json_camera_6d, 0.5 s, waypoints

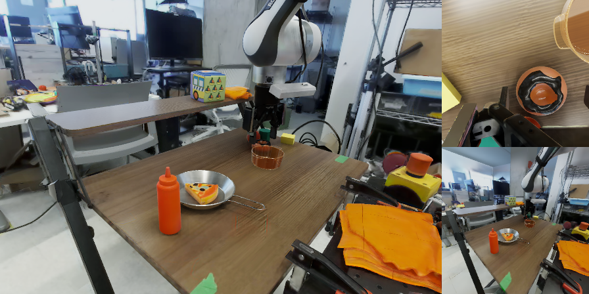R 126 -19 751, -3 93 36, -81 19 -56, 83. Camera 293, 6 -92 -38
{"arm": {"position": [0.126, -0.019, 0.751], "rotation": [0.592, 0.302, -0.747, -0.806, 0.189, -0.562], "gripper": 0.083}}

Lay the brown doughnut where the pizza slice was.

{"arm": {"position": [0.121, -0.003, 0.766], "rotation": [0.595, 0.330, -0.733, -0.802, 0.184, -0.569], "gripper": 0.039}}
